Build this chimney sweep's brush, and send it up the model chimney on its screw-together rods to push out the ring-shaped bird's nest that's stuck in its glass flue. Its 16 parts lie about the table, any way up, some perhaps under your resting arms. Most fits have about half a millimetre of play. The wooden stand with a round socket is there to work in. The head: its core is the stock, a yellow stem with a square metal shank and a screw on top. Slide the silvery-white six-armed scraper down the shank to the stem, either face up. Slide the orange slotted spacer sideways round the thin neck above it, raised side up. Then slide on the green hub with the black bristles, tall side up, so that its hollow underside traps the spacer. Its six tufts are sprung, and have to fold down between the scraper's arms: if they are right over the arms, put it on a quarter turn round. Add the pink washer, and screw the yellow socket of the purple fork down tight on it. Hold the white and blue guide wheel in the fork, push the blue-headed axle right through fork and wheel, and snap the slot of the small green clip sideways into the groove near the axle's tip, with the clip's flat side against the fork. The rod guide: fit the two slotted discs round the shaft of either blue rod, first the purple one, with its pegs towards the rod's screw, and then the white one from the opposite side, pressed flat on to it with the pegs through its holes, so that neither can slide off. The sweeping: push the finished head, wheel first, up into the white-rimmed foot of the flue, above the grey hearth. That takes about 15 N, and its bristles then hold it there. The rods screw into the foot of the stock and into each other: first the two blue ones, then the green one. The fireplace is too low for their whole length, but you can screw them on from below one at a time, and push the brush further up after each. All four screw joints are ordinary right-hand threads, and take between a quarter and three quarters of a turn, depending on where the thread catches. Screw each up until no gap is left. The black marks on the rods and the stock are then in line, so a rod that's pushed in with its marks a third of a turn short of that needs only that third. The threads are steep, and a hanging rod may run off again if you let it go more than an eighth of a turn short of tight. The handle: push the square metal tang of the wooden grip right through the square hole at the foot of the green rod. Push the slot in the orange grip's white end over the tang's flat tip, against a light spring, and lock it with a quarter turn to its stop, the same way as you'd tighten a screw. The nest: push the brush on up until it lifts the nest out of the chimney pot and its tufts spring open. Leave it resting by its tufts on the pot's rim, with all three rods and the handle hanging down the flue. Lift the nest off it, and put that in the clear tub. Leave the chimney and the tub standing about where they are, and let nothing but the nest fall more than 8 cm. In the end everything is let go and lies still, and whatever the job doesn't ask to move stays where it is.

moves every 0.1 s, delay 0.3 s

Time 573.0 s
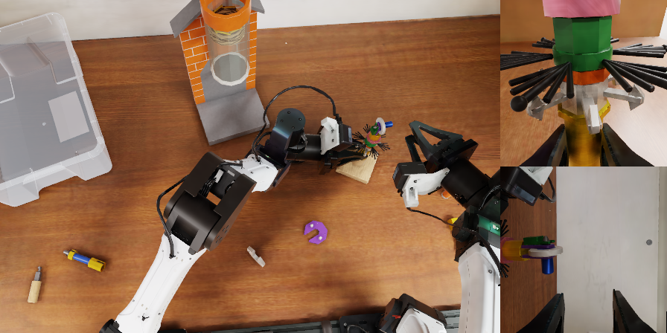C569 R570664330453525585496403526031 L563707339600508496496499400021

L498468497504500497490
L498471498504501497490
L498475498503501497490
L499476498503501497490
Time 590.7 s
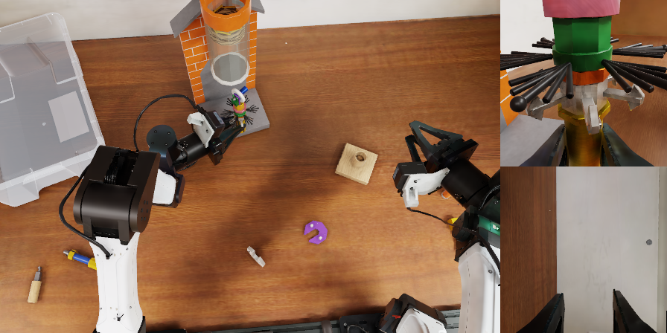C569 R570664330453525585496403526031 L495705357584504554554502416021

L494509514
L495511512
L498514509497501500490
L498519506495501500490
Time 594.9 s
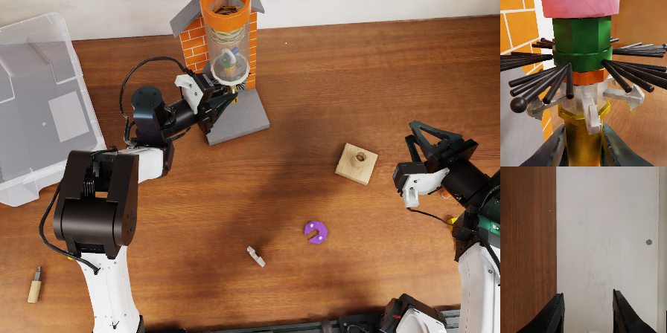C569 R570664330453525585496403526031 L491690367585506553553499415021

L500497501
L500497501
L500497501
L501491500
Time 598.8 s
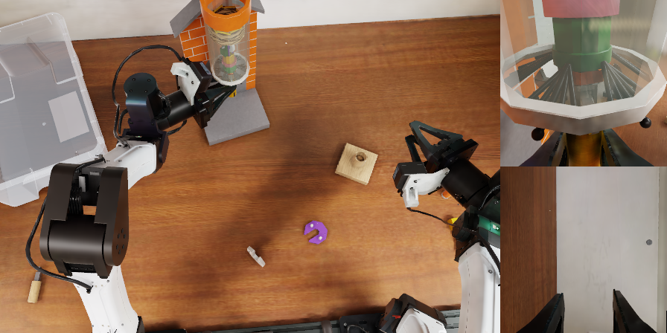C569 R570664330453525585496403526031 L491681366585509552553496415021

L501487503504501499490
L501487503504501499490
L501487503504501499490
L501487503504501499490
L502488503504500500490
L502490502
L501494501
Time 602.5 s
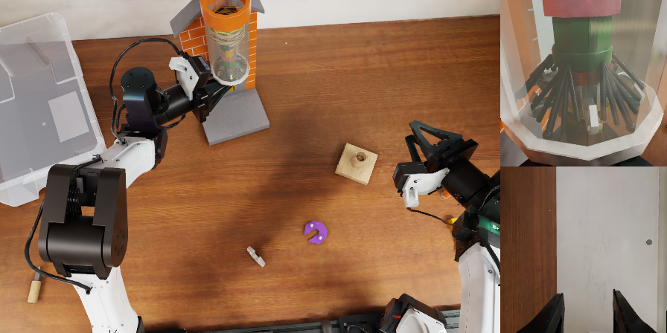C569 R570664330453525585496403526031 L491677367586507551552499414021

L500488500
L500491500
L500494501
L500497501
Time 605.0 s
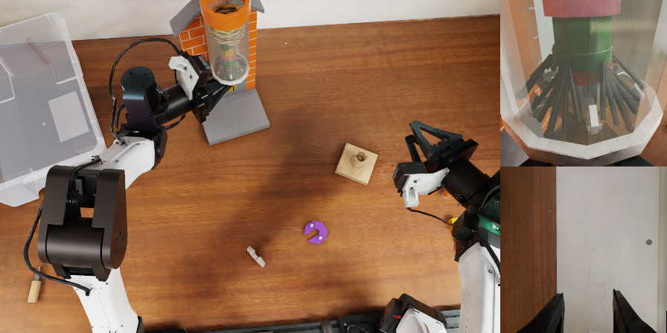C569 R570664330453525585496403526031 L491677367585508552552498415021

L501506500500501499516
L501506499500502499511
L504507497499503499500
L504507497499503499500
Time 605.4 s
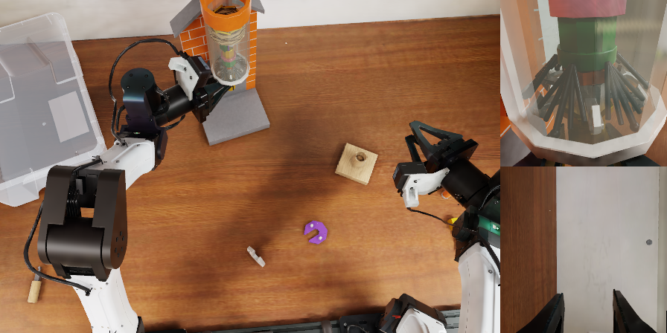C569 R570664330453525585496403526031 L490677367584507554554500416030

L504507497499503499500
L504507497499503499500
L504507497499503499500
L504508497499503499500
L504509497498503499500
L503509497497503499500
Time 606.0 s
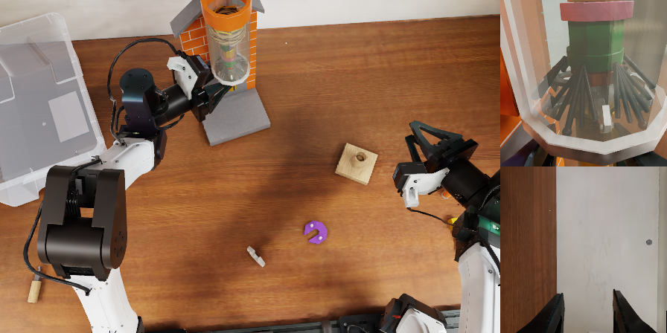C569 R570664330453525585496403526031 L490676368583506555555501416036

L503509497496503499500
L503509497496503499500
L503509497496503499500
L503509497497502500500
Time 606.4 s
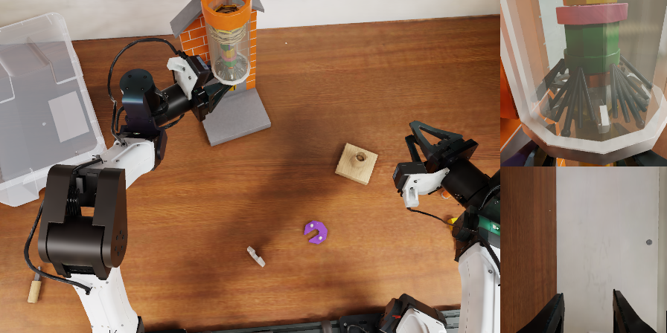C569 R570664330453525585496403526031 L490676368584505555555502416036

L503508498497502500500
L503508498497502500500
L503508498497502500500
L503508498497502500500
L503512498497502500500
L502514498497502500500
L502517499497501500500
L501519500497501500500
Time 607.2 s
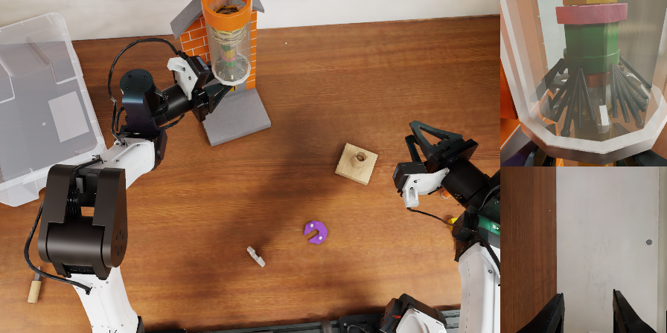C569 R570664330453525585496403526031 L490676367584505554554502416036

L501519500496501500500
L501520499495500500500
L495519496495500500500
L489519492495500500500
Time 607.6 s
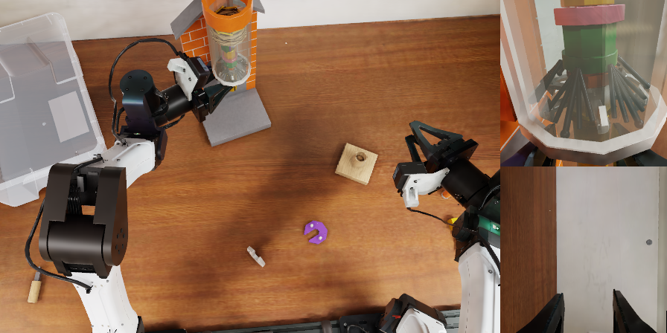C569 R570664330453525585496403526031 L490676367585504553553503415036

L489519492494500500500
L487520490493500500500
L485521489493500501500
L483521488493499501500
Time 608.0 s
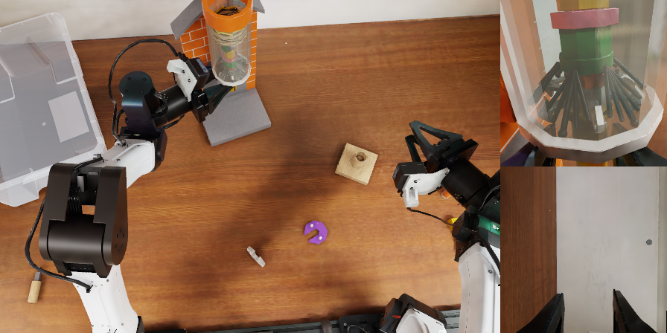C569 R570664330453525585496403526031 L490676366585502552552504415036

L485522489493499501500
L486524489492499502500
L487525489492499502500
L486526489492499502500
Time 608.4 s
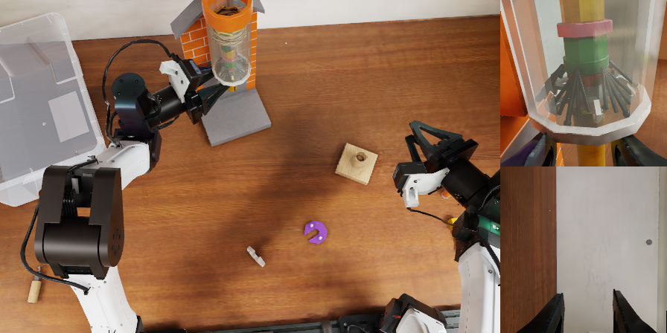C569 R570664330453525585496403526031 L487674365586501551551505414036

L486527489492499502500
L489528490492499502500
L491529492492498501500
L493530493492498501500
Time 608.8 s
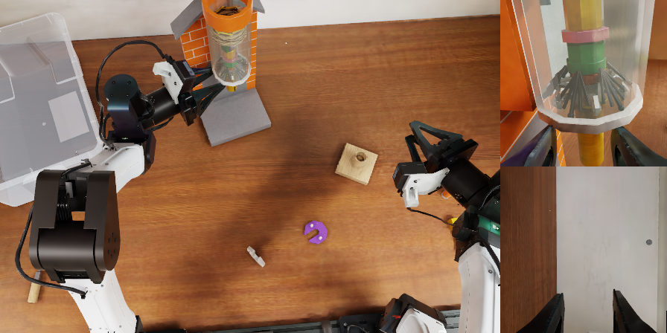C569 R570664330453525585496403526031 L485673364586501551551505414036

L493530494491498502500
L494530494491498502500
L494530494491498502500
L494530494491498501500
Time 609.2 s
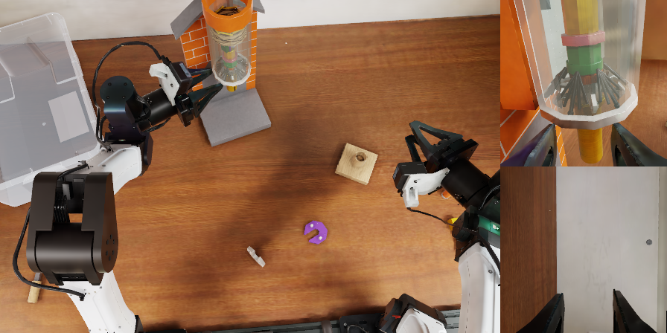C569 R570664330453525585496403526031 L484673363586501551551506414036

L494530494491498501500
L494531494491498502500
L494531495491498502500
L494530495491498502500
L494530495491498501500
L494530495491498501500
L494531495491498502500
L500500500500500500500
hold
L499502500
L498502501
R503501503497502503507 L488502493
R506502505494504507507 L478501485
R511502508489507512500 L478502473
R516501511486510516500 L481511465495499500500
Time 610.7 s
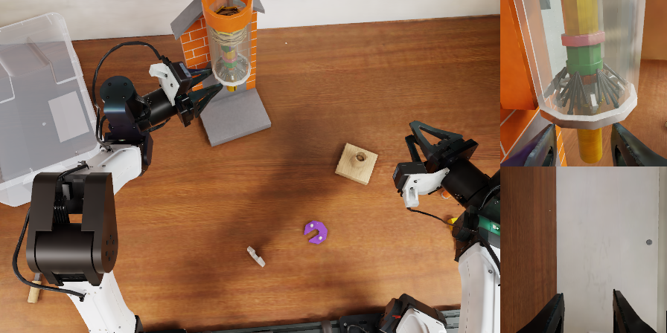C569 R570664330453525585496403526033 L484673363586501551551506414036

R521498514485513517500 L490539467487499500500
R522499514485514518500 L495554475482499500500
R522500513484515518500 L495552486482498500500
R522501512484515518500 L494546492485498500500
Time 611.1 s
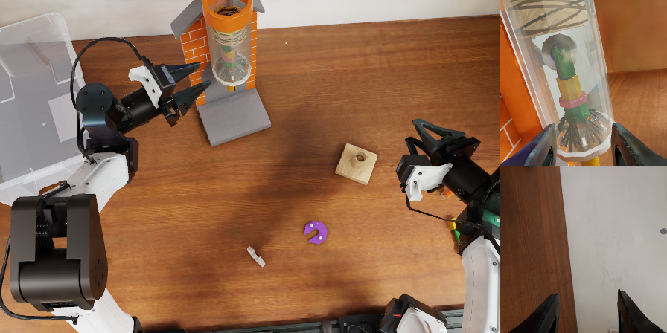C569 R572666332454529584508407537037 L479659354587493549550519415036

R522500512485515518500 L494544496486498501500
R522501512485516518500 L494545497485498500500
R522502511484516518500 L494545498485497500500
R523503511485516518500 L494546498485497500500
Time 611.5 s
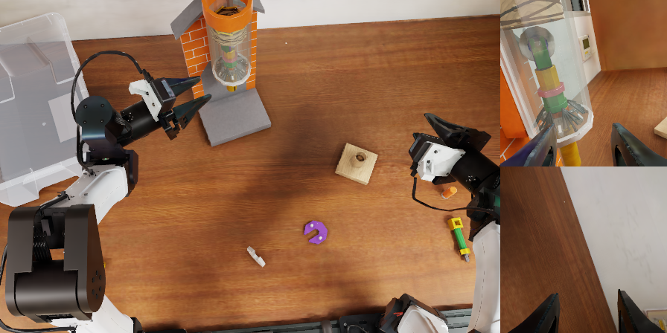C569 R578667335459536584530419550037 L480661350587494549549517414036

R523503511485517518500 L493545498485497500500
R523503510485517518500 L493545499485497501500
R522503509485517518500 L494545499485497501500
R523503509486518518500 L494545499485497501500
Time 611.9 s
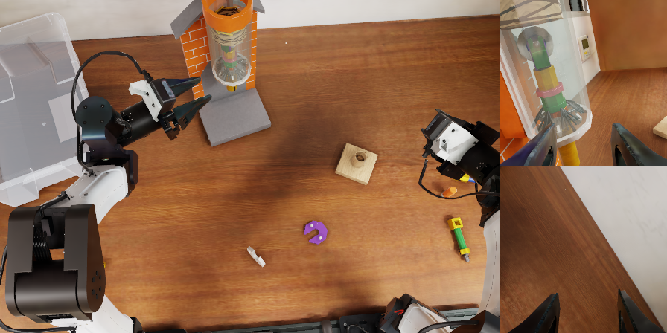C569 R583669338463543582551435557037 L480661350587494548549517414036

R522505508486518518500 L493544499485497500500
R523505508486518518500 L494544499486497500500
R523506507486518517500 L494544499486497501500
R522505507486519517500 L493545499485497501500
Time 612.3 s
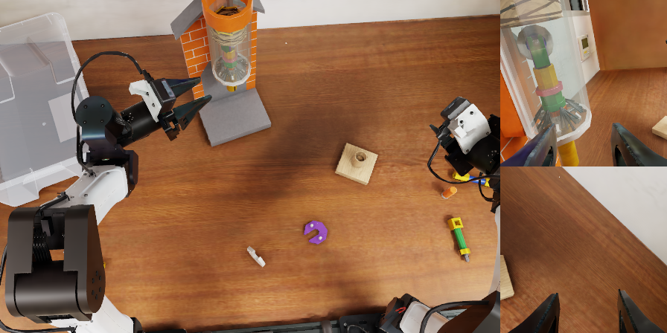C569 R588671340468550580570456556037 L480661350587494548549517414036

R522505506486519517500 L493545499485497501500
R522506506486519516500 L494544499486497500500
R523507505487520516500 L494544499486497500500
R522507505487520516500 L493544499486497501500
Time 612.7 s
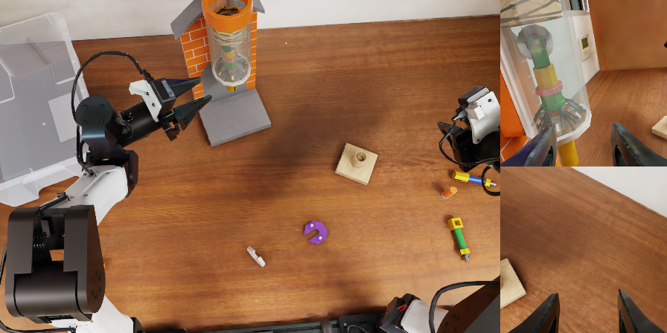C569 R594674342471558576585478549037 L480661350587494548549516414036

R522507504486520516500 L493546499485497501500
R522507504486520516500 L493545499485497501500
R522508503487521515500 L493545499486497500500
R522508503487521514500 L493544499486497500500
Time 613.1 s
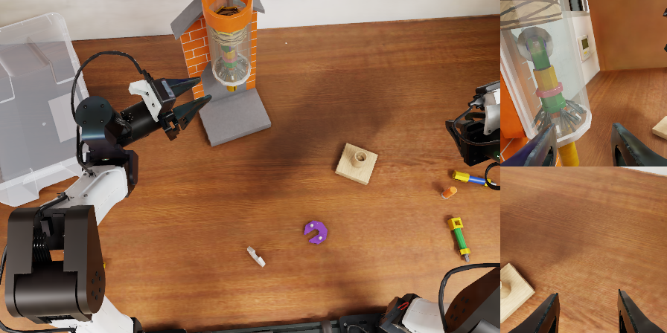C569 R599676343474565572594500534037 L480661350587494548549517414036

R522509501487521514500 L494545499486497501500
R522509501487521514500 L494547499485497501500
R522509500487522514500 L493546499485497501500
R521509501487522513500 L493546499485497500500
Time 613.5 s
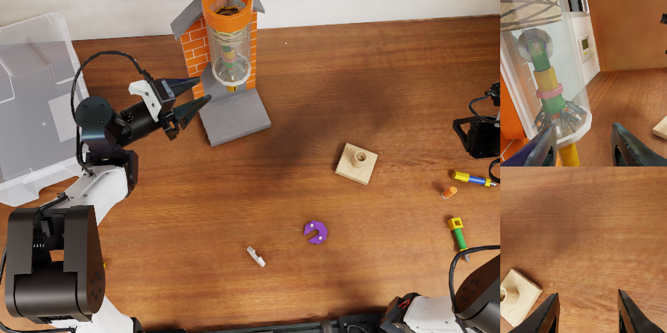C569 R605680343477572565597521512037 L480661350587494548549517414036

R521509500487522513500 L493546499485497500500
R521510499487522513500 L493546499485497501500
R521511498487522512500 L494546499485497501500
R521511498487523512500 L494546499485497501500
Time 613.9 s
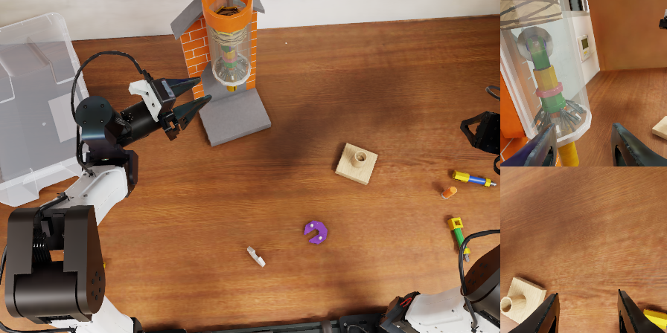C569 R609683342478577560594533491037 L480661350587494548549517414036

R520510498486523511500 L493545499486497500500
R521510497486523511500 L493545499486497500500
R521511496487523510500 L494545499486497501500
R521512495487523510500 L494547499484497500500
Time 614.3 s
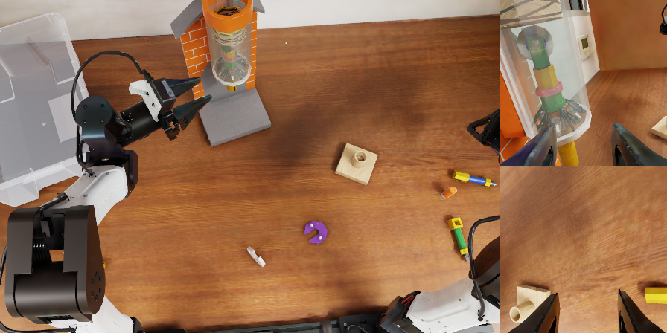C569 R614686341479583552584543466037 L480661350587494548549517414036

R519512495486523510500 L494546499485497500500
R519512495486524510500 L493546499485497501500
R519512494486524509500 L493547499485497501500
R520512493486524508500 L494546499485497501500
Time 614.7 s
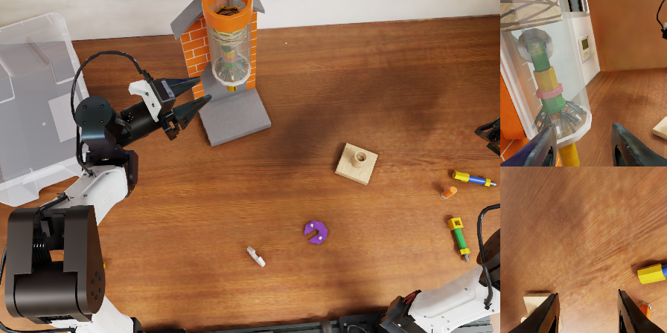C569 R618689339479587544569545443037 L480661350587494548549517414036

R519512492485524508500 L494546499485497500500
R519513492485524507500 L493546499485497500500
R519513491485524507500 L493546499485497500500
R518513490485524506500 L493546499485497501500
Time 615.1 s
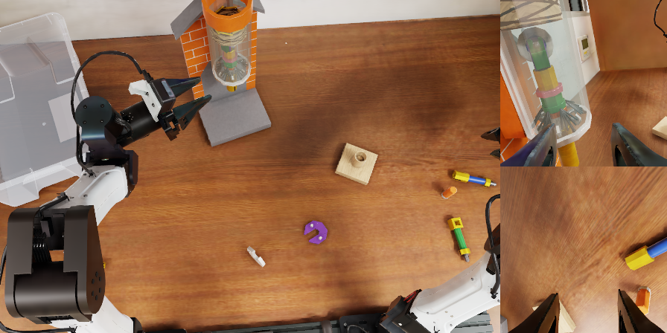C569 R622692337478591536549542423037 L480661350587494548549517414036

R518513490485524506500 L493546499485497501500
R517513489484524505500 L494546499485497501500
R517513489484524505500 L494545499486497500500
R517513488484525505500 L493545499486497500500
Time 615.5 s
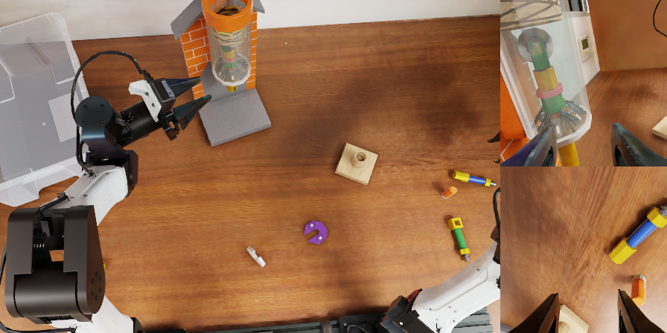C569 R626696334477593527526533409037 L480661350587494548549517414036

R517515488484524504500 L493545499485497501500
R517516487483524503500 L493547499484497501500
R514521489486519502500 L494546499485497501500
R512523491489515501500 L494545499486497500500
